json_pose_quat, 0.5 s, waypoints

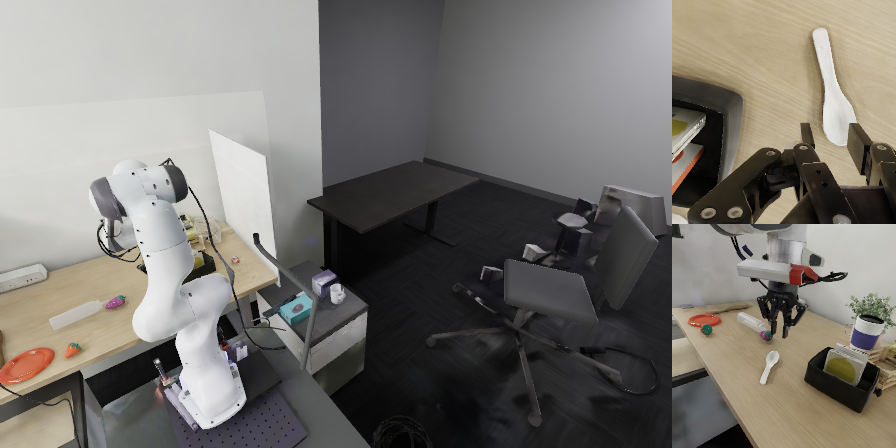R 525 -1 132, 1 -2 -100, -39 92 -2, 32. Camera -762 91 958, 68 -56 -48, -64 -77 0
{"arm": {"position": [0.525, -0.001, 0.132], "rotation": [0.003, -0.200, 0.980, -0.010], "gripper": 0.032}}

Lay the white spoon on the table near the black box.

{"arm": {"position": [0.515, 0.015, 0.115], "rotation": [-0.002, -0.339, 0.941, -0.001]}}
